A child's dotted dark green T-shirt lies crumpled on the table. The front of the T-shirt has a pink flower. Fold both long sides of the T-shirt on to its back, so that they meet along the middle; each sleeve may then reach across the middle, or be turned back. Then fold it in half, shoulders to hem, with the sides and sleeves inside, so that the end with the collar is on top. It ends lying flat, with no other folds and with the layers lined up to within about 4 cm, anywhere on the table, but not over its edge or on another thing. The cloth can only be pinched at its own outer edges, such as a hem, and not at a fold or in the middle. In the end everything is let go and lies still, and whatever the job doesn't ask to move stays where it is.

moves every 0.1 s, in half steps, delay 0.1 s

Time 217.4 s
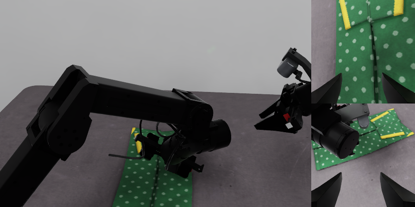C527 R551586396431565533544501590050 L497627414464574556587549491051

hold
hold
R479520536504494498500 L508470524487528493500
R457538569508488495500 L515440545475554484500
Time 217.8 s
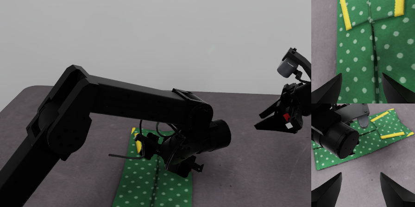C527 R551586397431565532543501590050 L497627414465575556586550488051

R441554600511486491500 L516436581470576474500
R438560615513486489500 L507456602472586472500
R437560623517486489500 L502488606478592474500
R437558623517486489500 L501496604484596469500
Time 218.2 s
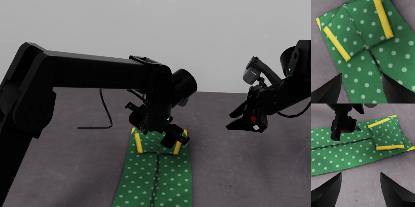C527 R537598417429565527530493595050 L495618432504589546576528441051

R435558621517484489500 L501502604493598464500
R434560619515484489500 L501508602499596462500
R436564617515484489500 L501522594505594460500
R436566617517484489500 L500526588511594455500
